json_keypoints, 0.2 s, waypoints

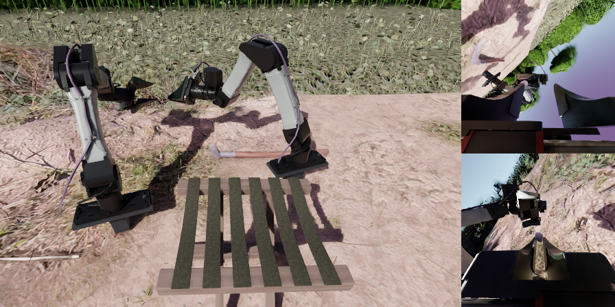R 414 62 234, 60 80 0, 58 -44 -69, 15. L 472 141 241, 28 -91 -30, 73 0 68, 69. Camera -545 139 623, 76 -27 -59, -33 -94 0
{"right": {"points": [341.1, -34.0, 233.4, 403.5, 69.2, 245.8, 423.7, 54.1, 222.0]}, "left": {"points": [438.2, 249.8, 277.7, 504.8, 140.7, 271.5, 440.0, 140.5, 211.2]}}

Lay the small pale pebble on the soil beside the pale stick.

{"right": {"points": [344.9, -30.3, 248.6, 411.6, 68.4, 266.3, 424.1, 60.3, 252.9]}, "left": {"points": [431.5, 247.1, 291.8, 494.2, 135.7, 291.3, 432.5, 136.1, 228.4]}}
